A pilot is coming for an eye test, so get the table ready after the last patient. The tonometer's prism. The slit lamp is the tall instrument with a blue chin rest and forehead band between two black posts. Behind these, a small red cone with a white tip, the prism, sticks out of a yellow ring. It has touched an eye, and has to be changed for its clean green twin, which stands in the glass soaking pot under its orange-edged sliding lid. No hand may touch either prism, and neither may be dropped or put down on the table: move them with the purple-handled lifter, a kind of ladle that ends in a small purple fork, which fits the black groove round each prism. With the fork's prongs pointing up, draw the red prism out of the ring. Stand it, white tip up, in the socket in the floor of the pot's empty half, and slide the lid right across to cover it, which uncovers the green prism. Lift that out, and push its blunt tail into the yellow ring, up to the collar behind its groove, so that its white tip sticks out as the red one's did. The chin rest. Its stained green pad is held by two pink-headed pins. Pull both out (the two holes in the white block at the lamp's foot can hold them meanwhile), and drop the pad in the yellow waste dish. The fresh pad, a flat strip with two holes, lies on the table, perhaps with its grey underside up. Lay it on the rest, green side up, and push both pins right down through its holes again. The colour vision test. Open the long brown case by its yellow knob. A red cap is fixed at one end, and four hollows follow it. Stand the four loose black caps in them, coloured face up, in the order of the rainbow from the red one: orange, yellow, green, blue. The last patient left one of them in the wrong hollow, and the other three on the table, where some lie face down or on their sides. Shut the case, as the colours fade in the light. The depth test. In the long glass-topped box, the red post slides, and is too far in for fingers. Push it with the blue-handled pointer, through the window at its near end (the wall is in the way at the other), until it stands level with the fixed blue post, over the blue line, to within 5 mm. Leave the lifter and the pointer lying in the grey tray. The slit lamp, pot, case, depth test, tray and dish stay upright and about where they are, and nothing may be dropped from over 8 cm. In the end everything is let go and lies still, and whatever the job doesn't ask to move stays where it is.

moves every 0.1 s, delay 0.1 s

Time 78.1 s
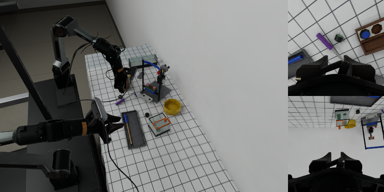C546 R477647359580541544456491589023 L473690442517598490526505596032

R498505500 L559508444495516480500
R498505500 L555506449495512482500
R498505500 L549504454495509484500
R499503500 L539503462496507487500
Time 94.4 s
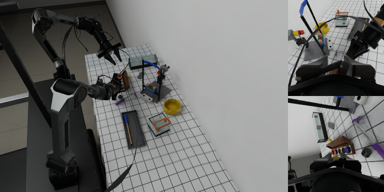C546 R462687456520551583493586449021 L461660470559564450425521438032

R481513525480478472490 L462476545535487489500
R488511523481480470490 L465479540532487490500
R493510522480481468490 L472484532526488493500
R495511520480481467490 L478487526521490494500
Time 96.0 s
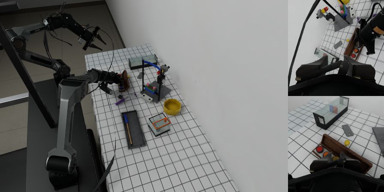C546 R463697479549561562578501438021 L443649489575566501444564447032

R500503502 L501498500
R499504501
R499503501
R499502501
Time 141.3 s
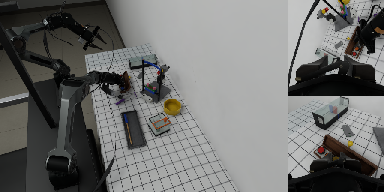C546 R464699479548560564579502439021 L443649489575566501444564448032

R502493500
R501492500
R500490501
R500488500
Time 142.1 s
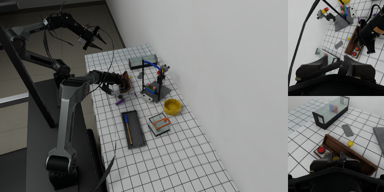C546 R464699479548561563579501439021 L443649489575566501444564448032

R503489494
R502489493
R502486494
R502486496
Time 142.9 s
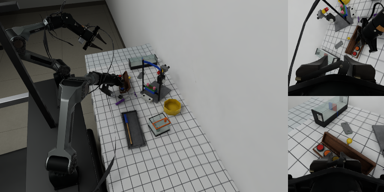C546 R464700477547561563579501439021 L443649489575566501444564448032

R503490499
R503490499
R503490498
R503491499
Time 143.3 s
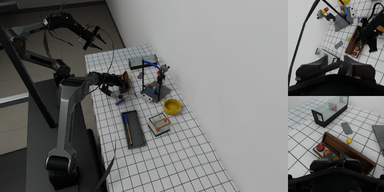C546 R464700477548561563579502439021 L443649489575566501444564448032

R503491499
R503493499
R503494499
R503496500
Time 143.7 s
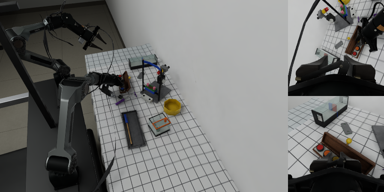C546 R464699477548561564579501439021 L443649489575566501444564448032

R503497501
R502497501
R502497501
R502498501
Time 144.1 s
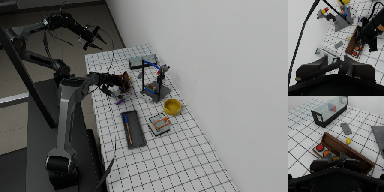C546 R464699477548560564579501439021 L443649489575566501444564448032

R502498501
R502498501
R501498501
R501498501
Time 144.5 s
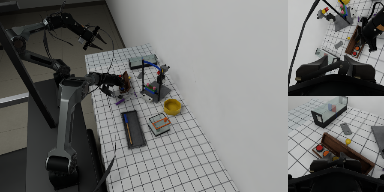C546 R465699477548560564579501439021 L443649489575566501444564448032

R501498500
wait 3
R501499500
hold
R501500500
R501501500500501500490
R501502500
R501502501
R501503501
R501503501
R501504501
R500505501
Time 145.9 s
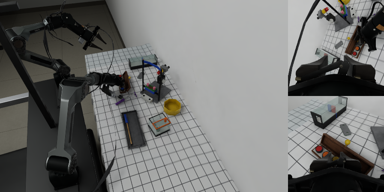C546 R465699477548560564579502439021 L443649489575566501444564448032

R500505501
R500505501
R500505501
R499505501
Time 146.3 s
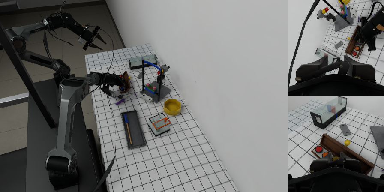C546 R465699477548560564579502439021 L443649489575566501444564448032

R499505500
R499504500
R499504499
R499504499
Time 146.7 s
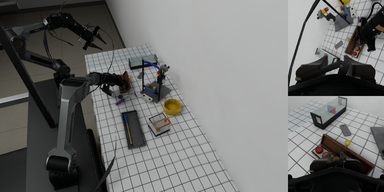C546 R466699477549559564579502438021 L443649489575566501444564448032

R499504499
R500503499
R500503499
R499503499
R499503499
R500502499
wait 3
R500500499
R500499499
R500498499
R500497499
R500497499
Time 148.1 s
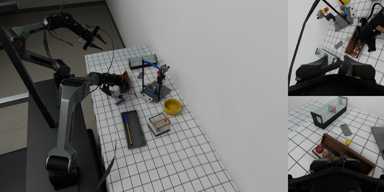C546 R465699478549559564579502439021 L443649489575566501444564448032

R500497500
R500497500
R500497500
R500497500
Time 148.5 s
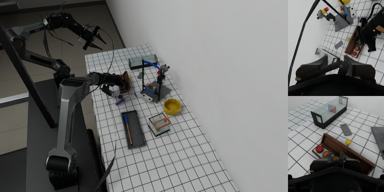C546 R465699477549560564579501439021 L443649489575566501444564448032

R500497500
R500497500
R500497500
R501497500
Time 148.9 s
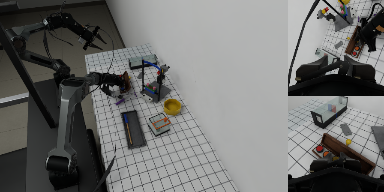C546 R465699477548560564579502439021 L443649489575566501444564448032

R501497500500500499514
R501498500500500499508
R501498500500500500506
R499498501
R499498501
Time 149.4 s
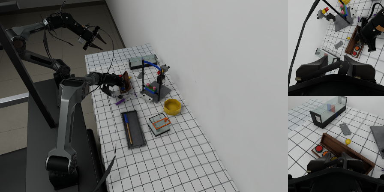C546 R465700477549560563578501438029 L443649489575566501444564448032

R500498501
R499498501
R499498501
R499498501
R499498501
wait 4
R498497500
R497495500
R495489497
R493484494
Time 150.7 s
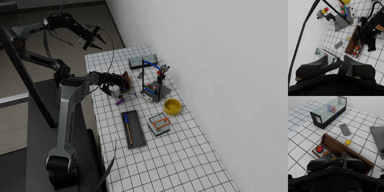C546 R465698477549560563578501438029 L443649489575566501444564448032

R499477488500501500500
R503472484501503500500
R516469476502507502500
R530468469503511503500
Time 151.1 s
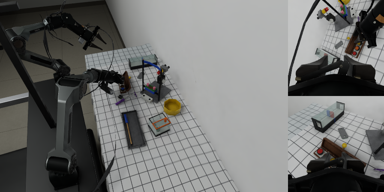C546 R465690474549560564578503437029 L443649489575566501444564448032

R543468461505515504500
R553468454505518504500
R554468449506519505500
R552468446507520506500
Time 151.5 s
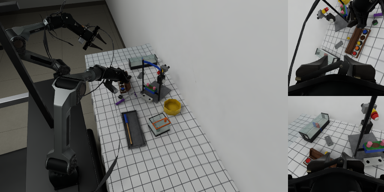C546 R478678462556558559568510427029 L443649489575566501444564448032

R547469442508520506500
R544470440508520505500
R540472437509520505500
R537473435509520505500
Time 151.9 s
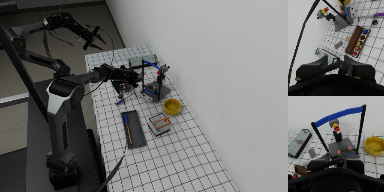C546 R494666444564557552550520416029 L443649489575566501444564448032

R532475431509520505500
R529476430510520505500
R524477427510521505500
R521478426511521504500
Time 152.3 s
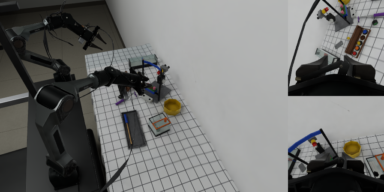C546 R505657422572555543530531410029 L443649489575566501444564448032

R515481425511521504500
R511483423512521504500
R505485423512522503500
R501487422513522503500
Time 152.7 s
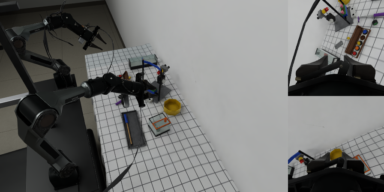C546 R510649397579552532508543410029 L443649489575566501444564448032

R495489422513523503500
R491491422514523502500
R484495423514523501500
R479498423515523501500
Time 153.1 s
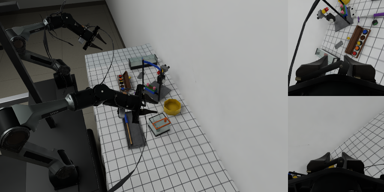C546 R509643370585550518485556418029 L443649489575566501444564448032

R473502426516524500500
R469504428516524499500
R465508434516524498500
R463510438516524497500
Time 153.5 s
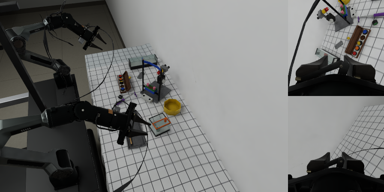C546 R500642345589546503467569435029 L443649489575566501444564448032

R464513448515522497500
R466514456514520496500
R472514468512516497500
R478513476510513497500
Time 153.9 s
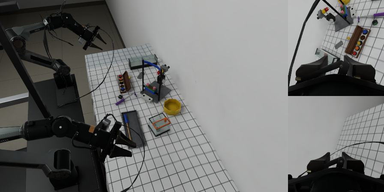C546 R488645328590542488458579456029 L443649489575566501444564448032

R486509485507509499500
R491507491505506500500
R496504495503503500500
R498503498502502500500
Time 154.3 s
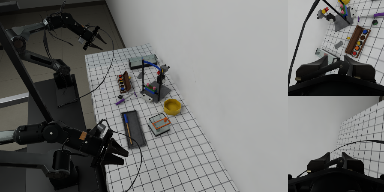C546 R483647323590540482456583465029 L443649489575566501444564448032

R500503499
R501502501
hold
R501501501
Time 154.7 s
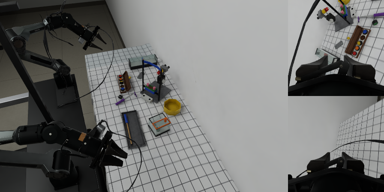C546 R482648322590540481456583467029 L443649489575566501444564448032

hold
hold
hold
L501502499501502501500
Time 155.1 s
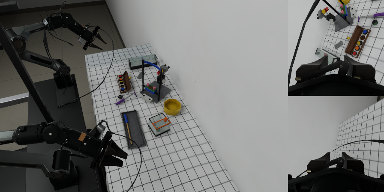C546 R482648322590540481456584468029 L443649489575566501444564448032

L502504499502504502500
L505511499507511506500
L509518500511517510500
L513525500516524513467
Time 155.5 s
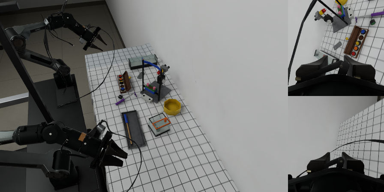C546 R482648322590540481456584468029 L444650488573568498439564453032

L515529500519528515467
L517532498522532515481
L518533497523534515500
L519534495523536513500
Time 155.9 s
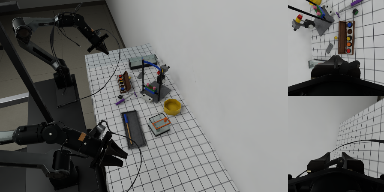C546 R482648322590540481456584468029 L448660486558581491419557487000

L519533493522537512500
L519533491521538511500
L519533489521538511500
L519533487520539510500
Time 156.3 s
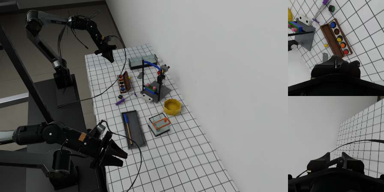C546 R482648322590540481456584468029 L454671483541590489416542533000

L519533486520539509500
L518533484519540508500
L518533482519540507500
L517531481517539507500
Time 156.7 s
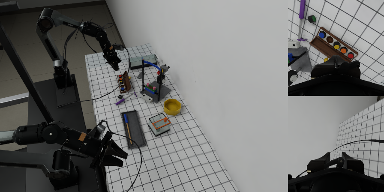C546 R482648322590540481456584468029 L459682478527596493436523573000

L516530481516538506500
L513528483513532505500
L511526486511526503500
L508524491507517502500
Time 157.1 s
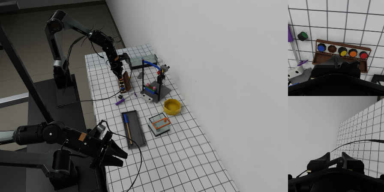C546 R482648322590540481456584468029 L464692471518598499468506595000

L506522495505511501500
L503517498503506500500
L501513500502503500500
L499509501
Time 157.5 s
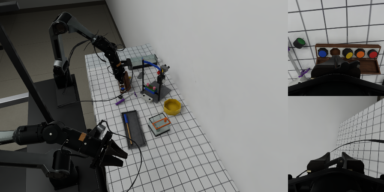C546 R482648322590540481456584468029 L466698469517598502479502598000

L497507501
L496505501
L496505501
L496505501
L496505501
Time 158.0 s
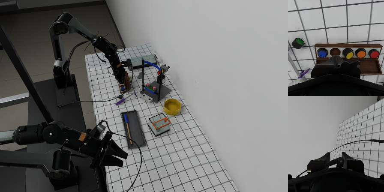C546 R482648322590540481456584468029 L466699469518598502479502598000

L497504500
L498502500
hold
hold
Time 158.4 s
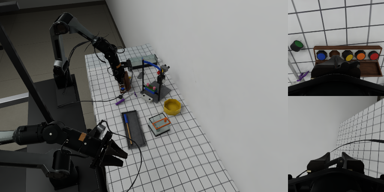C546 R482648322590540481456584468029 L465700470517599503480501598000

hold
L500501500
L500503500
L500506500
L500508500
L500508501
L500507502
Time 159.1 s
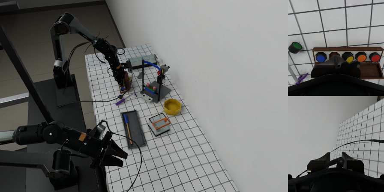C546 R482648322590540481456584468029 L465702470517599503481501598000

L500504504
L500502505
L500501505
L500501505
